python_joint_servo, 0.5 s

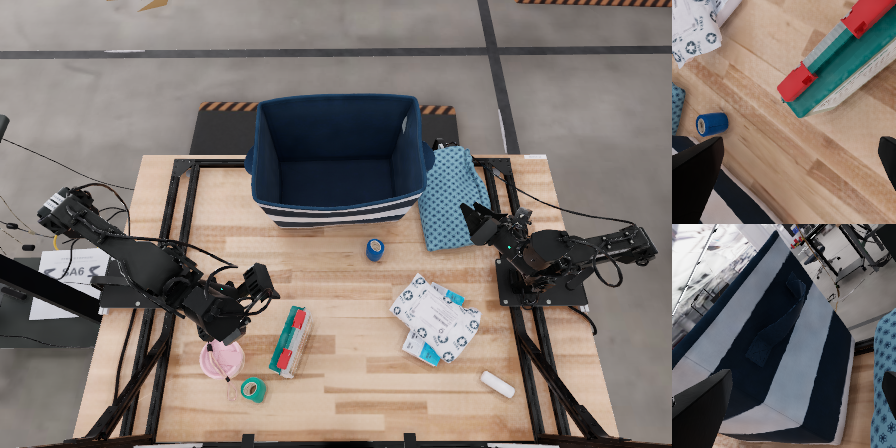R joints 14 0 5 -12 67 50, 125 -297 193, 81 59 -6, 40 -61 -69, 80. L joints -33 75 72 -59 -20 36, -113 168 229, 6 -56 -83, -43 74 -52, 80. Camera -303 13 1024, 42 0 -91, 0 -100 -1
right.servo_j([0.241, 0.007, 0.094, -0.215, 1.165, 0.879])
right.gripper.move(0.080)
left.servo_j([-0.570, 1.304, 1.260, -1.029, -0.354, 0.635])
left.gripper.move(0.080)

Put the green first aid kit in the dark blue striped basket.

left.servo_j([-0.466, 1.786, 1.861, -1.436, -0.081, 1.304])
